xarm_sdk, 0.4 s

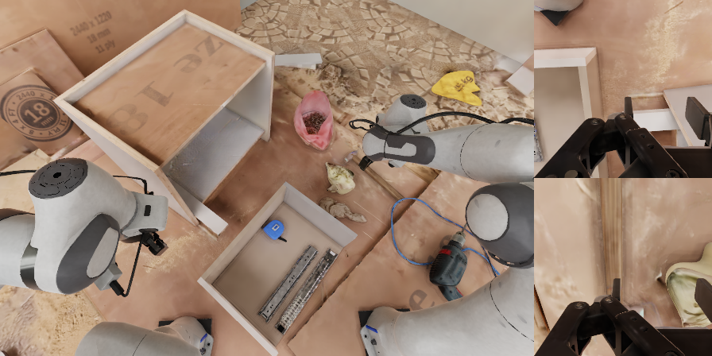R 572 -361 111, -1 -1 -100, -59 81 0, 70. L 251 340 335, 0 0 -100, 70 71 0, 53. Camera 87 81 984, 45 -4 -89, -5 -100 2
right.set_servo_cartesian([572.3, -361.3, 110.5, -179.8, -1.1, -143.9])
right.set_gripper_position(679)
left.set_servo_cartesian([250.5, 340.2, 334.7, -179.9, -0.3, 135.2])
left.set_gripper_position(510)

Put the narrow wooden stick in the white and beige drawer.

right.set_servo_cartesian([604.5, -397.2, 62.7, -180.3, -0.1, -142.4])
right.set_gripper_position(676)
left.set_servo_cartesian([250.3, 340.3, 334.6, -179.9, -0.3, 135.2])
left.set_gripper_position(513)
